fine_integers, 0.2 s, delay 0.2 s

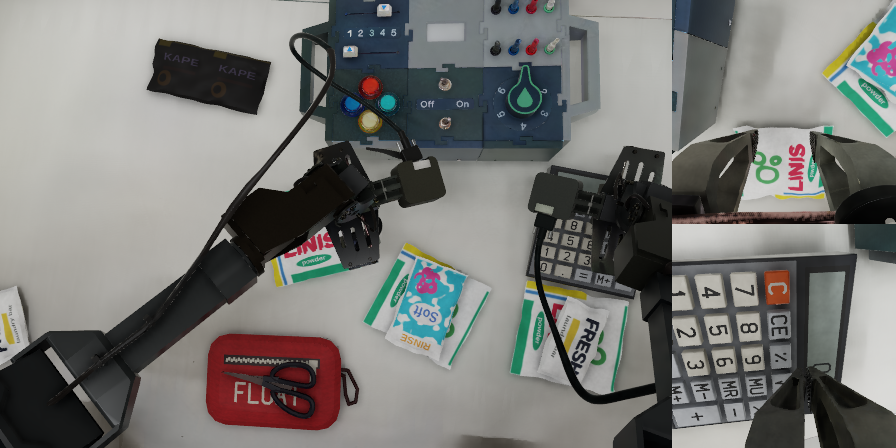R 405 -441 65, 22 -7 -97, 95 -20 23, 0. L 384 -113 90, 2 -3 -100, -96 -27 -1, 47. Camera 297 -187 860, 9 13 -99, 4 -99 -13
40458,-44108,6483,22859,18511,1804,0,38383,-11335,8976,24907,-18911,612,4660

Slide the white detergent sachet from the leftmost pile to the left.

40481,-44123,6499,22859,18511,1804,0,38028,-11406,6344,24944,-19019,150,4628
